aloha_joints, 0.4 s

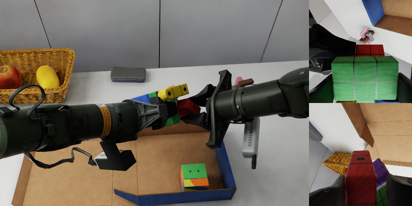R joints 27 86 -41 82 23 57, 290 -57 193, 39 66 -64, -92 30 -25, 39. L joints -39 81 -38 65 -21 79, 268 14 218, 46 -75 -47, 39 65 -65, 71. Camera -85 41 652, 66 -3 -75, -5 -100 0
[-0.685, 1.405, -0.662, 1.128, -0.361, 1.382, 0.71, 0.475, 1.498, -0.711, 1.424, 0.394, 0.996, 0.39]

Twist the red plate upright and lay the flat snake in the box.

[-0.685, 1.405, -0.662, 1.133, -0.361, 1.379, 0.55, 0.480, 1.511, -0.724, 1.411, 0.373, 1.014, 0.40]
